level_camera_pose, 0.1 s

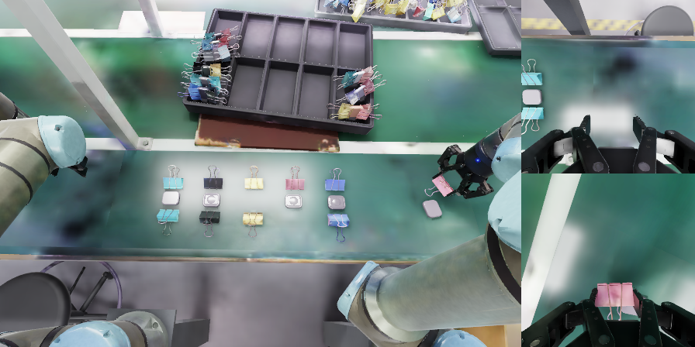R 490 725 307, -13 99 -5, 39 0 -92, 52. L -462 634 305, 0 100 0, -100 0 2, 65. Camera 777, 0 90 43, 100 0 0
R622681327487599495539500408052 L385659326500600500400500502065

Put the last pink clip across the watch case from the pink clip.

R623678327487599495539500408012
